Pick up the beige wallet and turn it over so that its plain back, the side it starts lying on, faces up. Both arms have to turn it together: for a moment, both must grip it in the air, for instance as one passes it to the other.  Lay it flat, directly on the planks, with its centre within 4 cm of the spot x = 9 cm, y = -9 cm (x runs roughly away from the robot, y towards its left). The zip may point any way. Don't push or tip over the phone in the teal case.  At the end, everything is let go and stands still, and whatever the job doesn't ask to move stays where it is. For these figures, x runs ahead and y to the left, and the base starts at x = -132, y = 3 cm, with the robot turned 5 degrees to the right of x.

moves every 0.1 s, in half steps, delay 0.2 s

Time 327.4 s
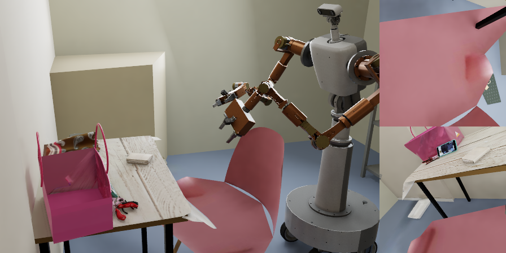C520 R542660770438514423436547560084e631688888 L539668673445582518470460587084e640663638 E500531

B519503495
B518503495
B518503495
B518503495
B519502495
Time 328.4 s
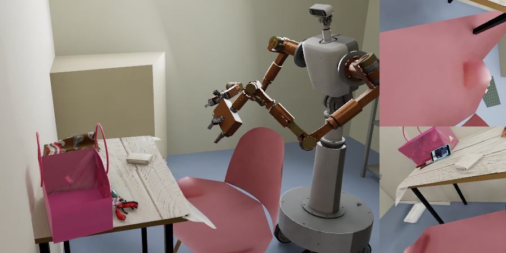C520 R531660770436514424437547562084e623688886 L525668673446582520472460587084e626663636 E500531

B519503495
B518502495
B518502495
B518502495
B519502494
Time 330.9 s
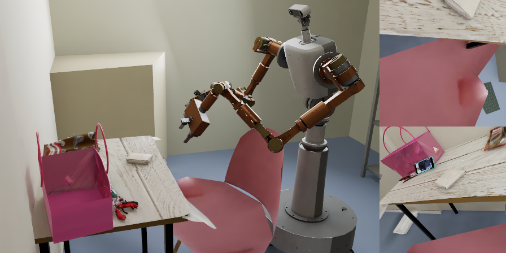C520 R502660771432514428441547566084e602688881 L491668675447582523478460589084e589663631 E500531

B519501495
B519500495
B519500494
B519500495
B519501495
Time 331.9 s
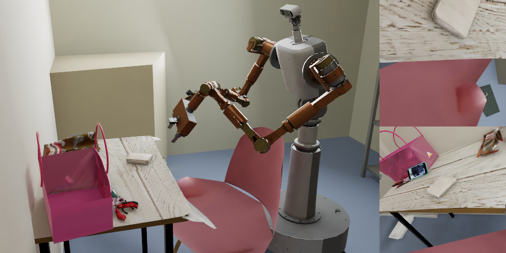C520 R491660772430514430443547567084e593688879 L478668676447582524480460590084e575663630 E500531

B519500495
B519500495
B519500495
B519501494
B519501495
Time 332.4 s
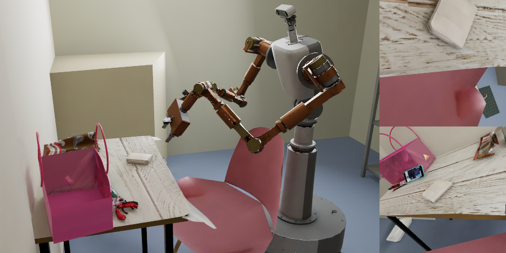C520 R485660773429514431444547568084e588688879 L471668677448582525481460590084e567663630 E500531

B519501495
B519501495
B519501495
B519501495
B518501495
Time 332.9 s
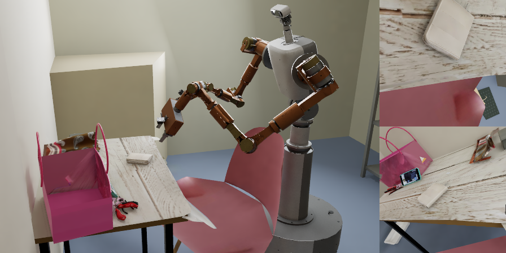C520 R480660774428514432445547568084e584688878 L464668678448582526482460590084e560663630 E500531

B518500495
B519500495
B519500495
B519501494
B519501494
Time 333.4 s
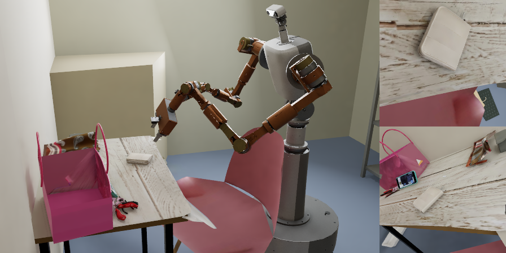C520 R474660775427514433445547569084e580688878 L457668679448582526483460590084e553663630 E500531

B519501495
B519501495
B519501495
B519501495
B514500496
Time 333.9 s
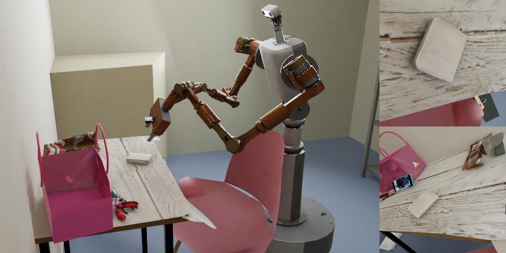C520 R469660775427514434446547570084e576688877 L451668680449582527484460590084e546663630 E500531

B509500498
hold
hold
hold
hold
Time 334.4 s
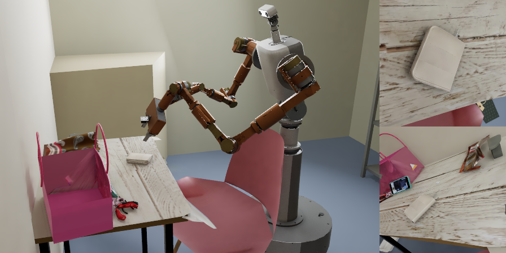C520 R466660776426514434447547570084e573688877 L447668680449582527485460590084e541663630 E500531

L489512511494506501500e496496504
L462546538479518512500e493494511
L439580562461532524500e494494517
L434600567451540529500e494492521
L443594558453540527500e494492521
L466562536468528517500e494494515
L486524515487510507500e497498508
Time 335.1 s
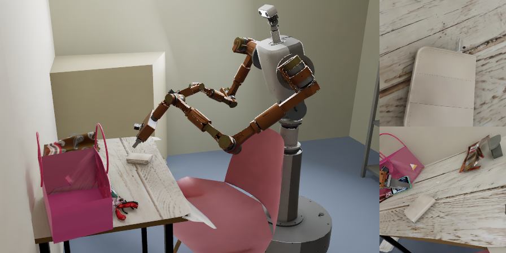C520 R466660776426514434447547570084e573688877 L433688693439578516516493598084e540662633 E500531

L498504502
hold
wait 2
R497506494496502498500e503504492
R487526470483504490500e503508472
R481550438468504478500e501514450
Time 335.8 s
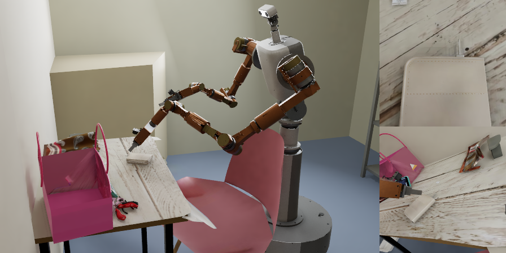C520 R465661776426514434447548570084e573688874 L431692695437577514521500598084e539661634 E500531

R482572404457504469500e500518428
R489588374450504464500e502520410
R505596356448502464500e503516400
R527598340448502464500e505512396
R548594332450500462500e505506394
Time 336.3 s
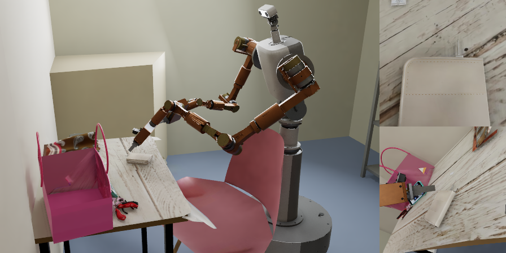C520 R462681749426509433469584545084e574692857 L431692695437577514521500598084e539661634 E500531

R568582332455496467500e507500394
R579566348461494474500e508496406
R574548377466494478500e504492424
R565532404475494485500e506492442
R540516444487496493500e504494464
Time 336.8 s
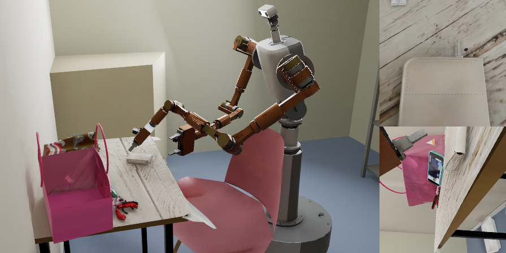C520 R480702709430502429497600505084e576692834 L431692695437577514521500598084e539661634 E500531

R514506479e502498486
R502498496
hold
hold
hold
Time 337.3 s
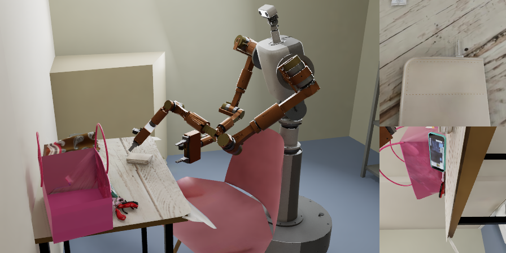C520 R484704702431500428500600499084e577692827 L431692695437577514521500598084e539661634 E500531

hold
R496502498500500500471 L498502502500500500468
R494504495500500500471 L496506504500500500468
R489506491500500500489 L490512503500500500486
R485508486 L485516504
R485508486 L485518506
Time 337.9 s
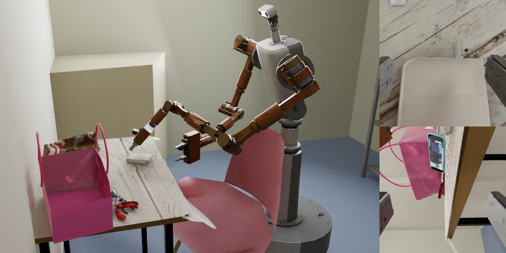C520 R483705701431500428500600500056e575691826 L430693695437577514521499598054e539661635 E500531

R485506486 L485518506
R489502489 L483518506
R495500493 L483520506
R496500496 L483518506500502500500
R494500495 L483518506
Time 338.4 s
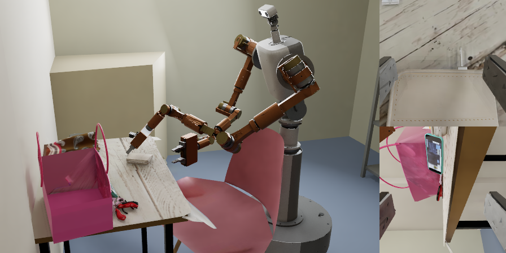C520 R480707698431500428500600500055e571690823 L426698697437577514521499598052e538660638 E500531

R494498495 L483518506
R497498494 L483520506
R497500494 L483518506
R496500496 L485518506
R496500496 L496512502
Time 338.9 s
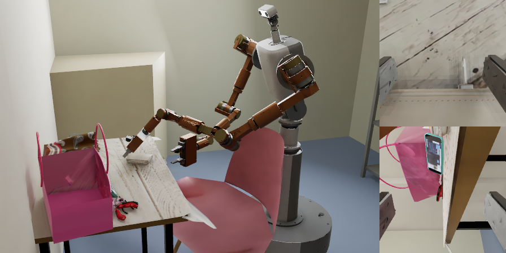C520 R479707697431500428500600500055e570689822 L421703698437577514521499598052e537659641 E500531

R495498493 L506508501
R494498495 L515506496
R496500496 L523502492500496500500
R496500496 L527502489500492500500
R496500496 L525502489500492500500
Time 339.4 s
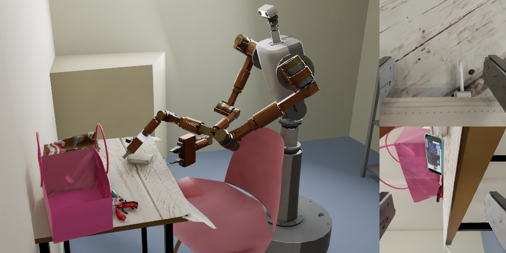C520 R477707696431500428500600500055e569689821 L423705699437576514521499598052e538660641 E500531

R494500495 L525504489500492500500
R494500495 L525504489498492500500
R496498496 L525502489498490498500
R497498494 L527502489500490498500
R496500496 L527502491500492500500
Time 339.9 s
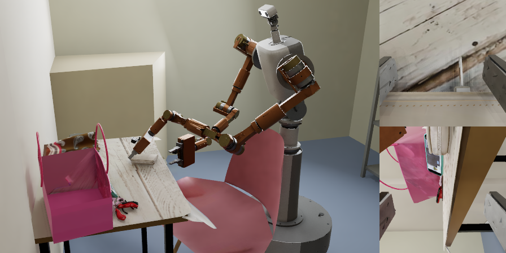C520 R476707695431500428500600500055e567688820 L429704696436576509513500599052e542664639 E500531

R496500498 L527502493500492500500
L527504491500490500500
L527502491500490500500
L527502493500490498500
L527502495500490498500
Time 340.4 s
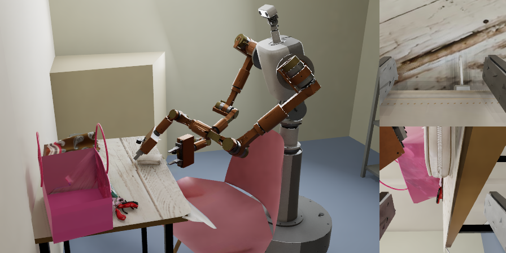C520 R475707694431500428500600500055e567688819 L436704694435576503504500600052e546668638 E500531

L516504498
L516502498500496500500
L521502496500494500500
Re490498503 L519504496
Re489498505 L517502496500494500500
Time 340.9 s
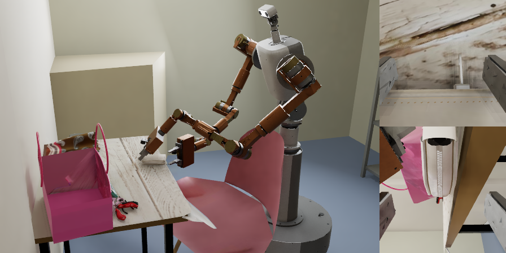C520 R475707694431500428500600500055e566688819 L441704692435576499498500600052e549670638 E500531

L517502496500494500500
L516504498500494500500
L512502499
L512502499500496498500
L514504498
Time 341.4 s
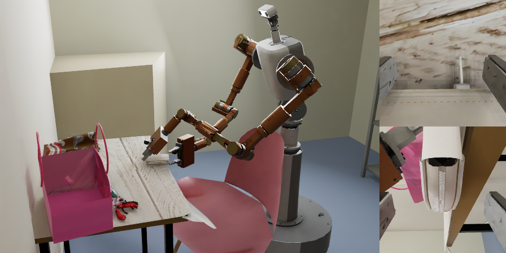C520 R476707694431500428501600499055e566688819 L444704692435576496494500600052e551672639 E500531

L512502499500496500500
L512502499
L510502499e499498494
L508502499500498498500e497496492
L508502499
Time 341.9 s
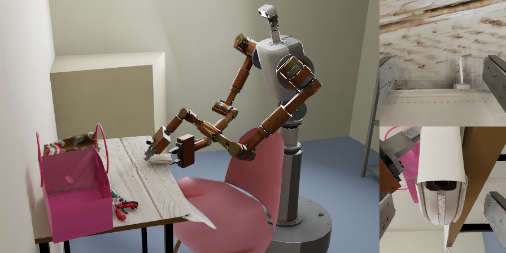C520 R476707694431500428501600499055e566688819 L447704692435576495491500600052e553673639 E500531

L508502499500496500500
L508502499
L506502499
L506502499500498498500
L508502499
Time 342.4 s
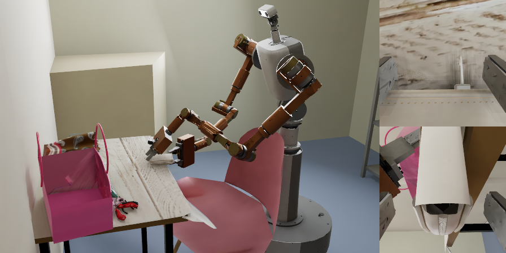C520 R476707694431500428501600499055e566688819 L449704691435576493489500599052e553673639 E500531

L508502499500496500500
L506502499
L506502501
L508502501
L508502499500498500500
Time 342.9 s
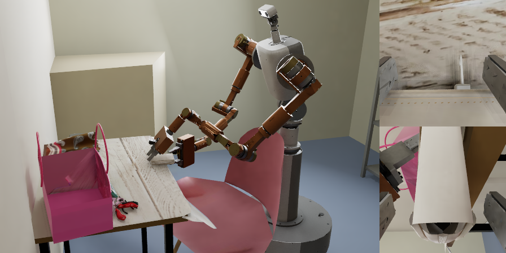C520 R476707694431500428501600499055e566688819 L450704691436576492487500599052e553674639 E500531

L506502499
Le495496493
Le493494493
hold
hold
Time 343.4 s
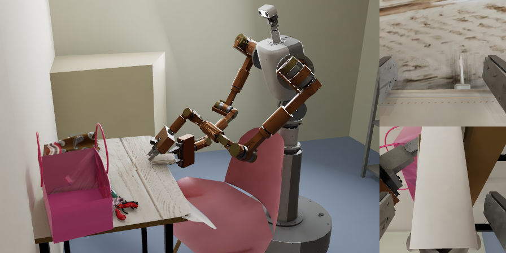C520 R476707694431500428501600499055e565688819 L451704691435576491486500599052e554674638 E500531

hold
R500500500500500500493 L500498500502498498500
R500500498500500502493 L498494500
R500498498500500500487 L498484500502496500500
R500498500502500500487 L498478500504494502500
R500500500500500500487 L498474500506492503500
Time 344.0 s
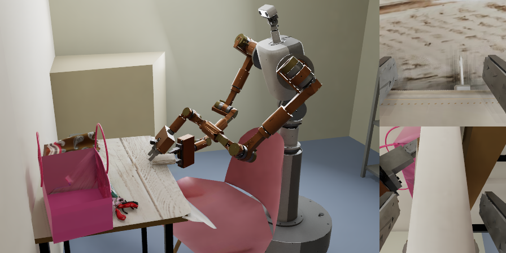C520 R476707694431500428500600499042e565688819 L452704691437577491484499599052e553673638 E500531

R500500500500500500487 L500472498506490501500
R500498500500500500487 L502472496506490501504
R500500500500500500487 L504472496508490503500
R498498500502500502487 L507472495508490503500
R496494500502500502489 L507472495508488503500
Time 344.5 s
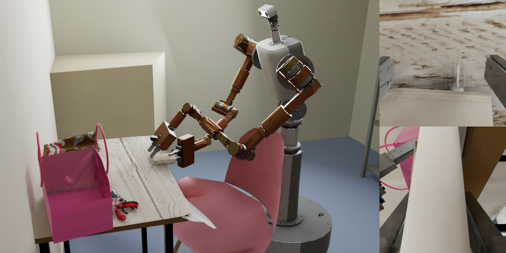C520 R476707694431500428500600500019e565687819 L452697690437577490476493597056e552673640 E500531

R494488497507500507490 L507474495508488503500
R492482497511500511493 L507474495508490503500e490494495
R488480495516500516493 L507472495508490501500e489492493
R488482495522502520490 L505472494506488501500
R486484497526502525490 L505472494508488503500
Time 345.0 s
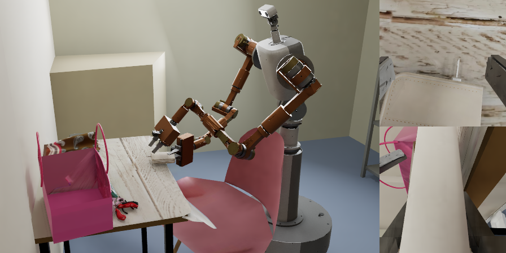C520 R474704693431501428492599509017e566687819 L455691689437577489466485593056e552673641 E500531

R488484495527500525490e497496492 L507472495508490503500
R488484495527500525490 L507474495508490503500
R487482495526500525490 L506472497508488503500
R487484495527500525490 L507472495508488501500e488490499
R488484495527500525490 L507472495508490503500e486490497
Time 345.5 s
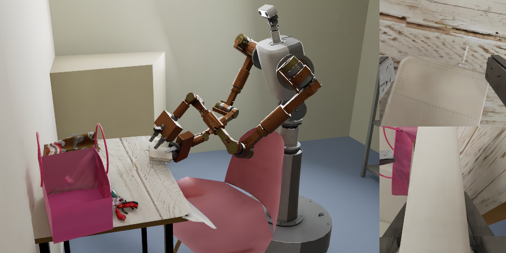C520 R471700692430503428470589533017e566686816 L457684687437577487456478587056e551672642 E500531

R488486497527500525490 L505472494506490503500
R488486497528500525490 L507474495508488501500
R488484495528500525490 L507472495508488503500
R488484495528500525490 L506472497508490503500
R487484495527500527490 L504476496506492503500e488490495
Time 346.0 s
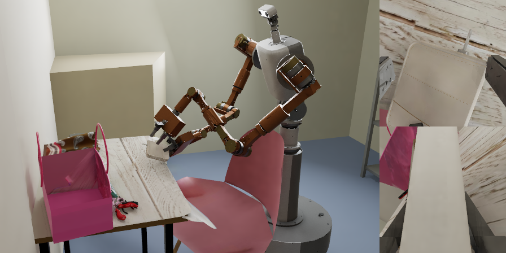C520 R467697691429505429450568554017e567685812 L459677685437577486448472580056e549670643 E500531

R487484495527500527490 L505480494504492502500e487488493
R487482495528500525490 L503482494504494500500
R488484497528502525490 L502484496504496500500
R488484497528502525490 L502484498502496502500
R488484495528500525490 L502484498502496502500
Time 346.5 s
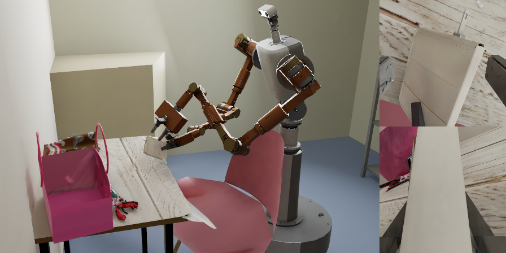C520 R464692690428506431437538568017e567684808 L460673685438577486443468576056e547669643 E500531

R487484495528500525490 L502484496504496500500
R487484495528500525490 L502484496504496500500e487490493
R488484495527500527490 L504484498502494502500e487488491
R488484497528500525490 L502484498502496502500
R488484495528500525490 L502484496504496500500
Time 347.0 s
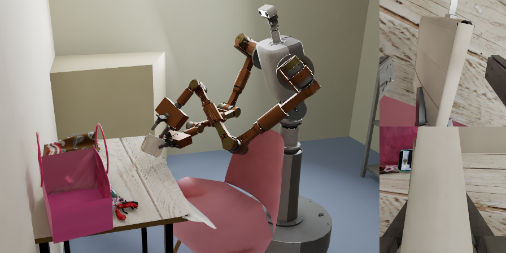C520 R461689689426506432432503574017e567682804 L461669684438577485440465572056e546668643 E500531

R487482495527500527490 L502482496
R488484495526500525490 L502484496502496502500
R488486495524500523490 L502484498502496502500
R492488497518500516490 L502490498
R494492499511500511490 L500492500502498500500
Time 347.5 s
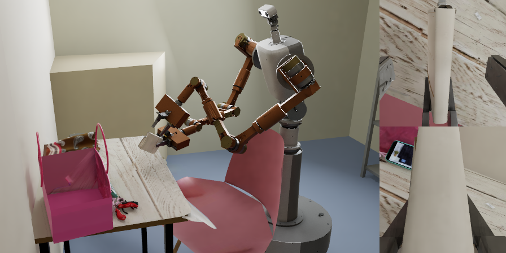C520 R458685687425505434436469570017e566680802 L462666683438577484437464569056e544666643 E500531

R498496498505500507490 L500496500e491492491
Le493494489
hold
hold
hold
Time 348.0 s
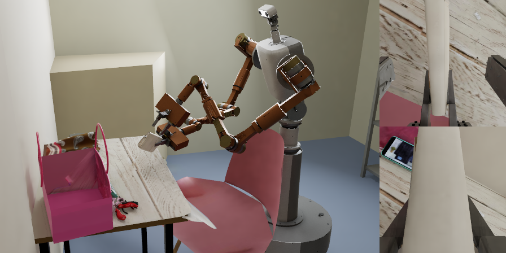C520 R457684687425505434437462568017e566680801 L462665683438577485437463568056e543666643 E500531

hold
L498502500
L494504497
L490512497
L486518497
L485520494
L483522494
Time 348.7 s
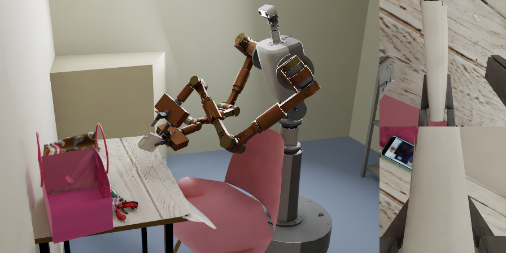C520 R457684687425505434437462568017e566680801 L461666683438577485437462568056e544666642 E500531

L483522494500500502493
L483522494500500502493
L483522494500500500487
L482520496500500500487
L487516495500500500487
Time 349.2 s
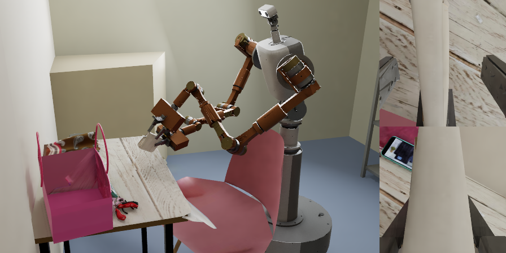C520 R457684687425505434437462568017e566680801 L456672682437576485437462568043e545667640 E500531

L490514495500500500487
L494508497500500500487
L498504500500500500487
L500502502500500500487
L500500500500500500489
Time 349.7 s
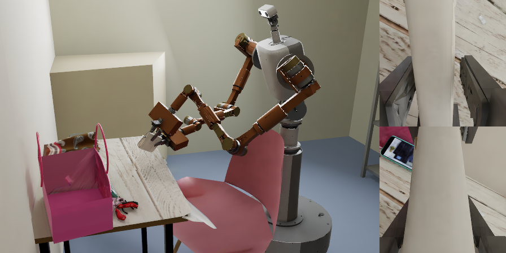C520 R457684688425505434438463569017e565680801 L454675681437576485437462568019e545667639 E500531

L498500500500500500490
L498500500500500500493
L500500500500500500493
hold
hold
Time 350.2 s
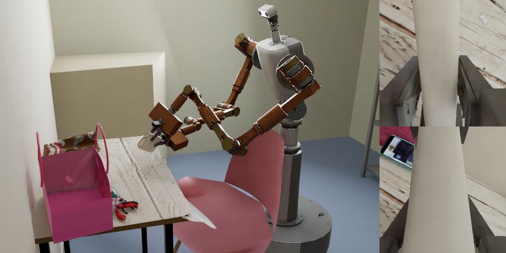C520 R457685688425506434438463569017e565680801 L454675681438577485437463568017e545667639 E500531

R500500502
R505498507500500500540
R509498509500500500540
R515500514500500498540 L498500500
R518502518500500498528 L496502498502500500490
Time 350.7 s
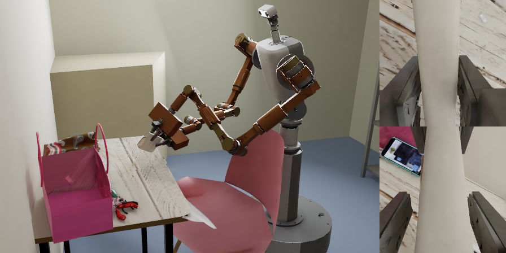C520 R458682687425503434438462568056e566681802 L454675681438577485437463568017e545667639 E500531

R520500520498500498515 L488506495506498503490
R520502520 L483508492510498503490
R520500520 L481510490510500503490e504502478
R520500520 L477512490512500503490
R520502520 L477514488512500503490
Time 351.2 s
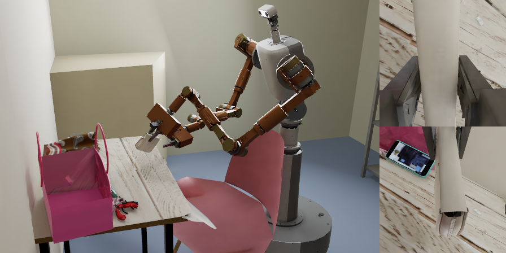C520 R464682692425504434437462568084e570684807 L450676680436576489438457565017e546668637 E500531

R520502520 L479512490510500503490
R518502518 L477512490510498503490
R516502516e501510524 L477512490512498503490
R511502511e496508522 L477512488512500503490
R503502510 L477512488512500503490
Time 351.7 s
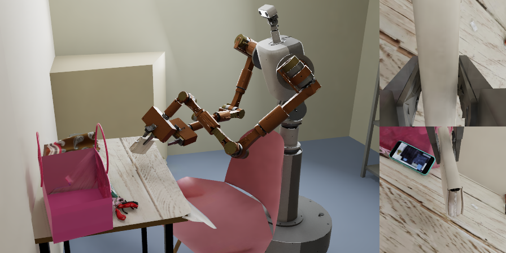C520 R469681696425504433437463568084e574686811 L444679677433575497439448560017e548669633 E500531

R499502506 L479512490512498503490
L479512490512498503490
L477512490512500503490
L477512488512500503490
L477512488512500503490
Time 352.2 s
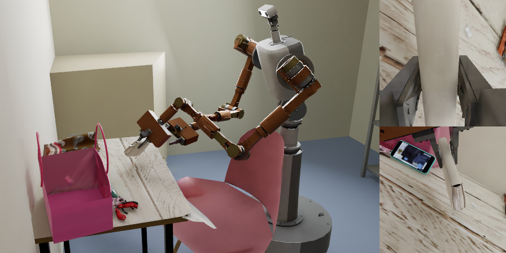C520 R470681697425504434437462568084e574687814 L438682675431572505441440554017e550671630 E500531

L477512490510500503490
L479512490510500503490
L479512490512498503490
Re487500509 L477512490512498503490
Re487500509 L477512490512500503490
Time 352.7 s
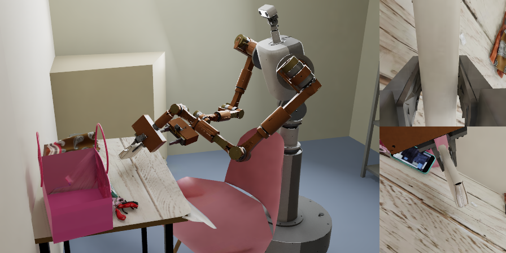C520 R469681697425504434437463568084e574687814 L432685672429569511442433547017e551671627 E500531

L477512488512500503490
L477512488512500503490
L477512490512500503490
L477510490510500503490
L479510490510498503490
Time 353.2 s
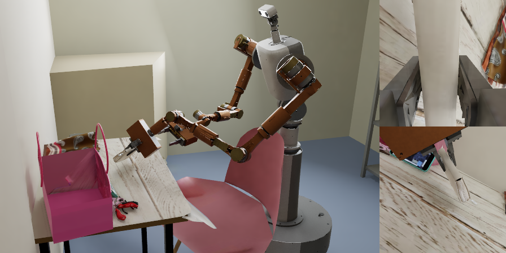C520 R469682698425505434437463568084e572687815 L426689669427565519444426538017e552672625 E500531

L479512490512498503490
Re487500509 L479512490512500503490
Re485500510 L479512490510500503490
L487506495506500501490
L488506495506500501490
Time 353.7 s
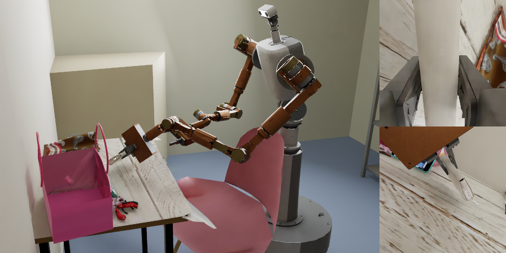C520 R470682697425505434437463568084e571687816 L420692666425561524446421530017e552672624 E500531

L483506492508500503490
L485508492508500503490
L487504495508500503490
L487506495506500503490
Re485500508 L488506495506498501490
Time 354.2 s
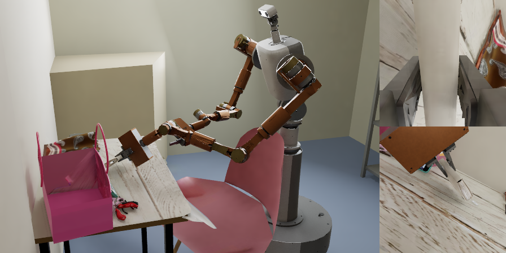C520 R470682697425505434437463568084e570688816 L417694665424558528447419525017e552671623 E500531

Re483500510 L490504495
L490504497504500502490
L490506497
L492506499504500500490
L494504499
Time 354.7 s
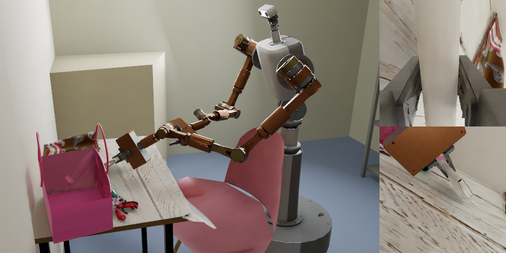C520 R470682698425505434437463568084e569688817 L414695664423556530448417522017e551671623 E500531

L494504499
L494504499502500500490
Re483500510 L496504500
Re481500510 L496504500
L496504500
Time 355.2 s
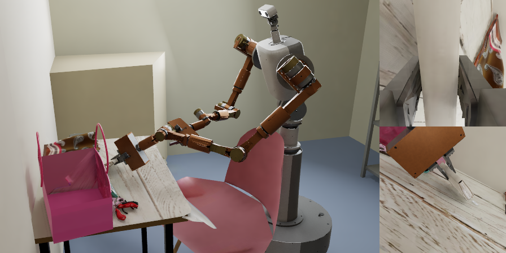C520 R470682697426505433437464568084e568688818 L412697663423555531448417520017e550670623 E500531

L496504502
L496504502
L496504502
L496504502
Re483498508 L498504502
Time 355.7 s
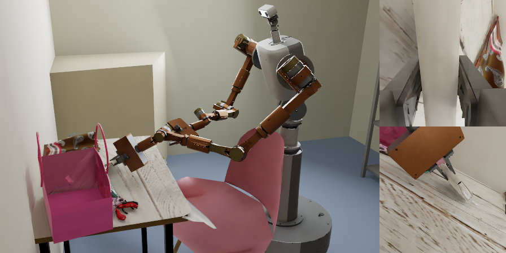C520 R470682697426505433437463568084e566687819 L411698663423555531448417520017e550670624 E500531

Re481498510 L498504502
L496504502
L496504504
L498502502
hold
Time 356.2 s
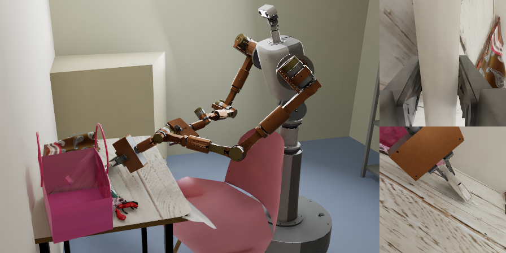C520 R470682698425505434437463568084e564687820 L410699663423555531448417520017e549670624 E500531

hold
hold
hold
hold
L502502500500500500540
